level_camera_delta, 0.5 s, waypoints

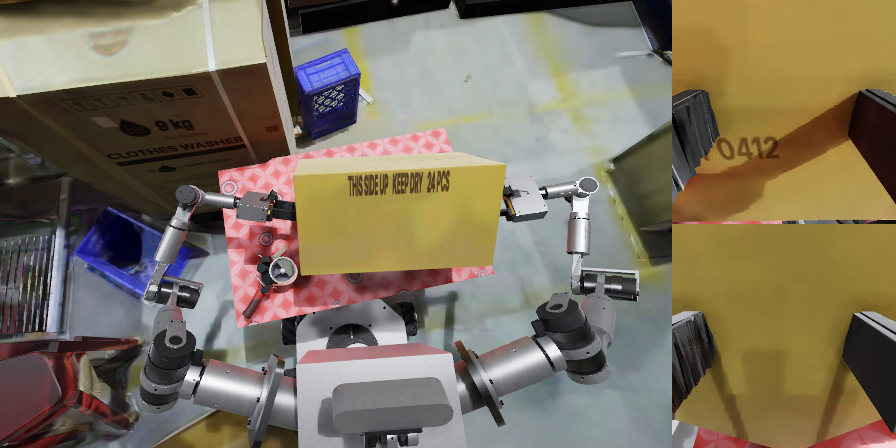R 433 893 329, -97 22 -10, -5 24 97, 71. L -120 891 303, 98 15 -10, 6 -79 -61, 72. Camera 1116, 0 96 28, 100 0 0

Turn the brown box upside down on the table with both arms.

R497493500458506511501 L503493499458487491500
